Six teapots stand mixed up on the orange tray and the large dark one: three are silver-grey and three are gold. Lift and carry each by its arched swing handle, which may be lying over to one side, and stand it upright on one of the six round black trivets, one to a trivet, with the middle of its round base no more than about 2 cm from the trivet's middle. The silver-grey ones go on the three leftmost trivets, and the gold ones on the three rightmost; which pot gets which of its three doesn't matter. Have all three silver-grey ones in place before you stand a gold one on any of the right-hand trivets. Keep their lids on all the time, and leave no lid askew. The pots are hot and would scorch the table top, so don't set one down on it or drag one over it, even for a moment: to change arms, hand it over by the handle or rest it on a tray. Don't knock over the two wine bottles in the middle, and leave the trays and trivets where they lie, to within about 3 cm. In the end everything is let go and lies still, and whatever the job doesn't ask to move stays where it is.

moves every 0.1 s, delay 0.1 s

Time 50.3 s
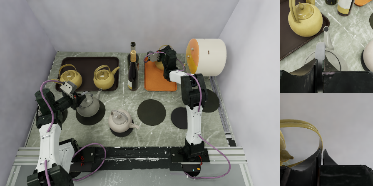C559 R552689455487509599497400508003 L437686360557526578581499441005

R500496500 L500505500
R500496500 L500503500
R501490500
R501484500
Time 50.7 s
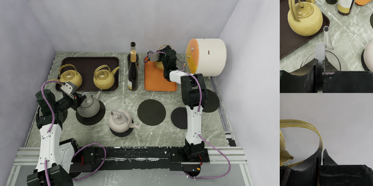C559 R552689455487509599497400508003 L437687360557527578581499441005

R502474499
R502467499
R503462498
R504457497
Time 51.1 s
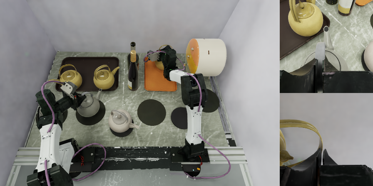C559 R552690456487511599497401511003 L437687360557526578581499442005

R505454496504499500498
R505451495505499500498
R504451495506498500500
R505460495504498500500
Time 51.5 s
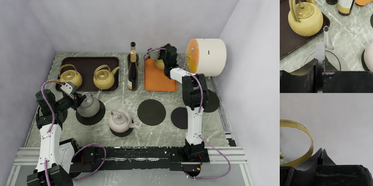C559 R552682456487509599498400509000 L437687360557526578581499442005

R500500500500500500500
R500500500500500500500
hold
hold
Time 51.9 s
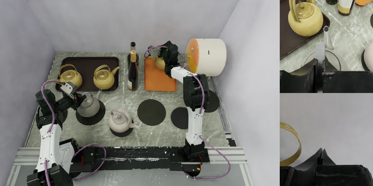C559 R552680456486508599499400508000 L437687360557526578581499442005

R503503495496500499500 L499506500
R504505491491500498500 L498512500
R504509488485500497500 L498517500
R503512486481500496500 L498517501
R503508488480499496500 L498513502
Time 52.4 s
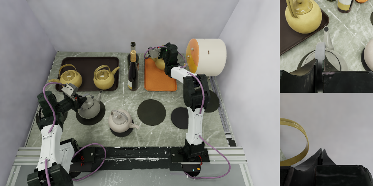C559 R552686454487519597497402518000 L437692359557528577581497442005

R504504492480499496500 L498510503
R504502495482499496500 L498504504
R502505495483499496500 L498501504
R502509494486499497540 L498498503502500501540
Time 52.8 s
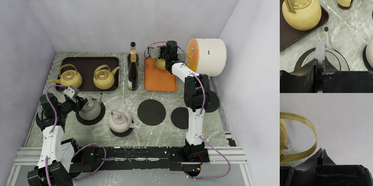C559 R552685454487532594495405532000 L437695360557528578581497442005

R502511493489499498540 L498498502502501500540
R502512494492499498540 L498499502501501500540
R502511495494499499510 L499503499498500499509
R501507496496499499507 L499506498497500499505
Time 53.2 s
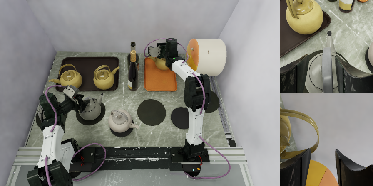C559 R553687453488538592494408538045 L437693361557525578580501441048

R501505497496499499500 L498505498497499499500
R501504497497499499500 L499505498497499499500
R501502498 L500505498
L501505498
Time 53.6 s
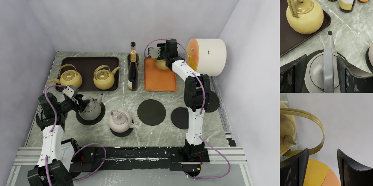C559 R552689453488542590493409541047 L436693361557525578581500441049

R501497500 L500492499
R501496500 L500479500
R500496502 L498463503497498499500
R500497503 L496451507497497499500
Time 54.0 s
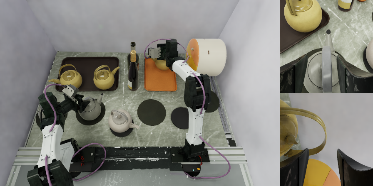C559 R553689452487542590493409542047 L436690361557526578581498441049

R499497504 L496454506496496499500
R499500506 L494461509490493496500
R499503507 L492466512486489494500
R499507507 L491469514484488493500
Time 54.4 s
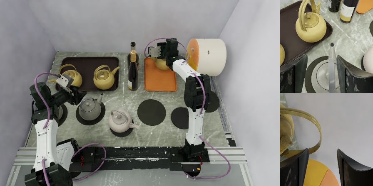C559 R553686454487540591493408540047 L434674364555527579583497444049

R499513509 L489471518482485492500
R499518510 L488474520481482490500
R498520512 L486477523480480489500
R498520514 L485481525479478488500
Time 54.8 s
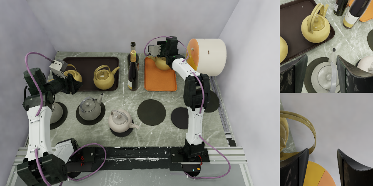C559 R552686456487539591494408539047 L431664372547536581588482457049

R498518514 L484487525479477488500
R498518515 L485490524480476488500
R498518513 L485492524481476488483
R498518513 L485492524482476488483
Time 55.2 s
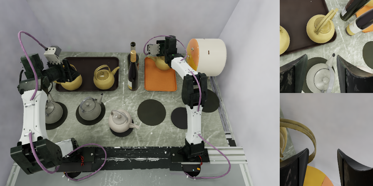C559 R552688460487539591494408539047 L426661380536547580592466479046

R498518511498500499493 L484493524483475488487
R499517510498500499493 L484494524484475488500
R499516509498500499491 L485496523485474488500
R499515508498500499495 L485497523486474488500
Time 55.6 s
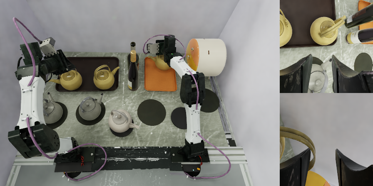C559 R551689463487539591494408539040 L421660388525557578589455505032

R499514506 L485499523486474488500
R500514504 L485500523486474488500
R500515502497500499500 L484502523487474489500
R500514502 L485504522487473489500
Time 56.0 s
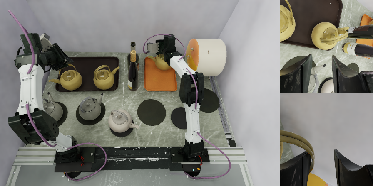C559 R551689464487539591494408539037 L416661396516566573580448530032

R500514502 L485507521488473489500
R499514502 L485507521488473489500
R500513501498500499463 L485509521489473490500
R500509501499500499463 L484511521489472490500
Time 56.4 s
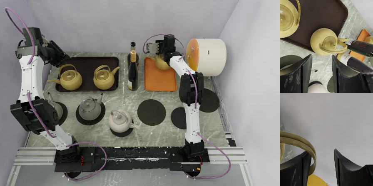C559 R551692465487541590493409541025 L411665403507574567564445554032

R500502500500500499475 L484514519490472490500
R500498500501500500495 L483515519490471490500
R500498500501500500495 L483517519490471491500
R500498500501500500495 L482517519490471491500
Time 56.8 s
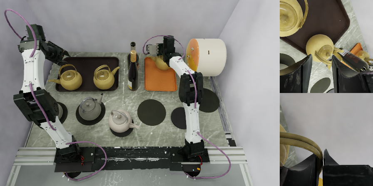C559 R551693465487542590493409541005 L407671409501581559544447572032

R500498500 L481519518491471491500
R500498500 L481521516491471491500
L480523515491470492500
L478523515491470492500
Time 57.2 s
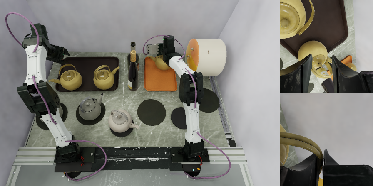C559 R551693465487542590493409541005 L403679414497587550520452585032

L476525514491469493500
L476525511492470493500
L480519507493476496500
L483515504494479497500
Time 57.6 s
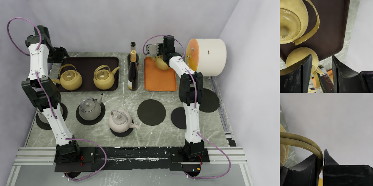C559 R551693465487542590493409541005 L399688418495591540495459591032

L485510504496482498500
L485510503496483499500
L486510502496485500500
L487508502497488501500
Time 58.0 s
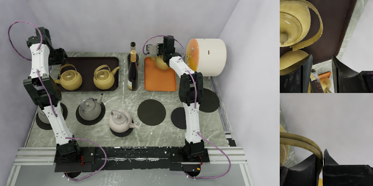C559 R551693465487541590492409541005 L397691420494593536482463591032

L488507501497489501500
L488505500498490501500
L488506501498490501500
L487507501497490501500
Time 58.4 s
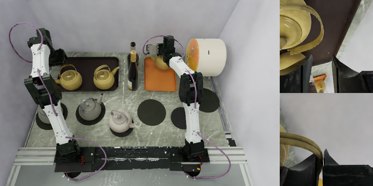C559 R551693465487541590492409540005 L396694421494594535476465591032

L489507501497491502500
L490505500498493502500
L491502498498494503500
L492499497498495503500
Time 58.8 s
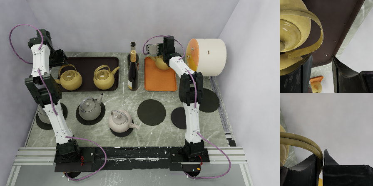C559 R551693465487541590492409540005 L395696422494594533472466590032

L492499497498495503500
L492499497499496503500
L493500498499496503500
L495500498499497503500
